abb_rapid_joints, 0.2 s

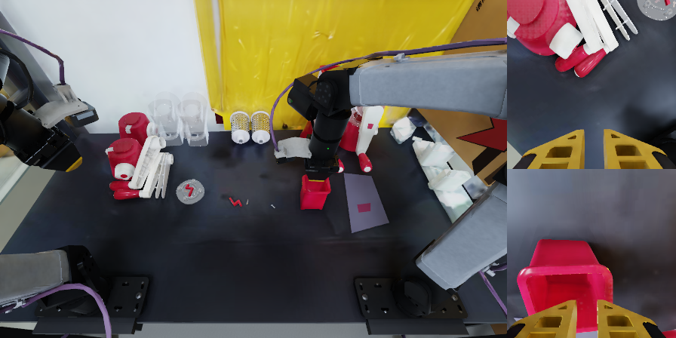R joints 33 97 70 -63 0 -54, 253 -146 84, 0 0 -100, 100 -6 0, 9. L joints 20 69 68 -81 12 54, 201 347 188, 20 -15 -97, -58 -82 1, 8. Camera -88 1 526, 63 -1 -78, 0 -100 1
T_ROB_R: MoveAbsJ [32.9,97.3,70.4,-62.6,0.0,-53.7], vmax, fine, tool0;
T_ROB_R: g_MoveTo 9.1;
T_ROB_L: MoveAbsJ [20.1,68.6,67.6,-81.1,12.1,54.5], vmax, fine, tool0;
T_ROB_L: g_MoveTo 8.3;

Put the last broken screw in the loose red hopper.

T_ROB_R: MoveAbsJ [36.8,98.6,77.6,-69.9,0.2,-60.0], vmax, fine, tool0;
T_ROB_R: g_MoveTo 14.5;
T_ROB_L: g_MoveTo 7.8;
